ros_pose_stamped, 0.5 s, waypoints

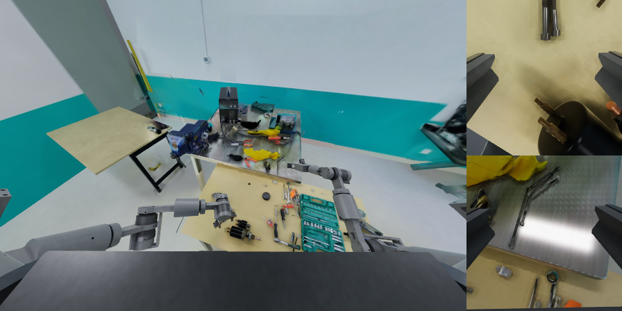R 745 -441 223, 74 1 -67, -1 -100 -2, 74. L 402 60 31, 0 0 -100, 48 -88 0, 74. Base. Camera 105 1 959, 71 1 -71, 0 -100 -1
right_pose: {position: {x: 0.7451, y: -0.4411, z: 0.2232}, orientation: {x: -0.915, y: 0.009, z: -0.404, w: 0.008}}
right_gripper: {position: 0.0742}
left_pose: {position: {x: 0.4021, y: 0.0604, z: 0.0309}, orientation: {x: 0.969, y: 0.248, z: -0.001, w: 0.001}}
left_gripper: {position: 0.0742}
base: {forward: 0.0000, left: 0.0000, turn_left: 0.000}

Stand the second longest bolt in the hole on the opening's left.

right_pose: {position: {x: 0.7451, y: -0.4411, z: 0.2232}, orientation: {x: -0.915, y: 0.009, z: -0.404, w: 0.007}}
left_pose: {position: {x: 0.4040, y: 0.0622, z: 0.0275}, orientation: {x: 0.970, y: 0.242, z: 0.000, w: 0.001}}
left_gripper: {position: 0.0221}
base: {forward: -0.0002, left: -0.0001, turn_left: 0.000}
